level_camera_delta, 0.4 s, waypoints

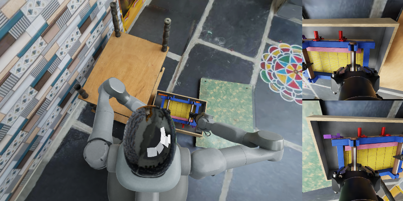R 330 1325 411, -9 87 49, -97 -19 17, 18. L 149 1329 443, 31 81 49, -94 19 28, 19. Camera 1533, 2 93 36, 100 -2 0

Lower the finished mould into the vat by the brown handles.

R498510498509500498482 L500512498508500498481
